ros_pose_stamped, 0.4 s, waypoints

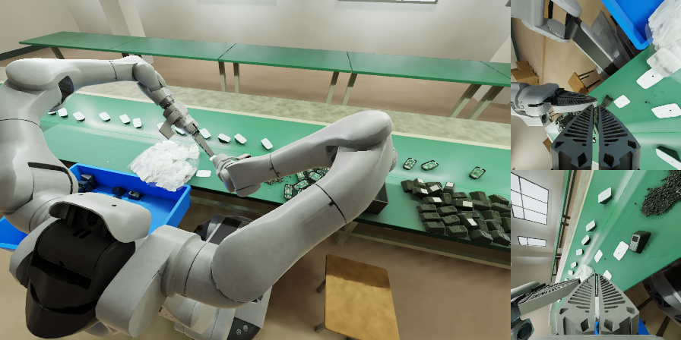R 474 63 151, 62 54 -57, -34 -47 -81, 3. L 485 104 188, -9 -64 -76, 56 60 -57, 9. Camera -82 -273 751, 67 21 -71, 30 -95 1
right_pose: {position: {x: 0.4740, y: 0.0632, z: 0.1514}, orientation: {x: -0.830, y: 0.310, z: -0.220, w: 0.408}}
right_gripper: {position: 0.0030}
left_pose: {position: {x: 0.4850, y: 0.1043, z: 0.1881}, orientation: {x: 0.289, y: 0.893, z: -0.340, w: 0.061}}
left_gripper: {position: 0.0094}

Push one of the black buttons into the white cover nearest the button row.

right_pose: {position: {x: 0.4609, y: 0.0766, z: 0.1565}, orientation: {x: -0.846, y: 0.260, z: -0.224, w: 0.407}}
right_gripper: {position: 0.0005}
left_pose: {position: {x: 0.4852, y: 0.1032, z: 0.1898}, orientation: {x: 0.289, y: 0.892, z: -0.341, w: 0.062}}
left_gripper: {position: 0.0092}
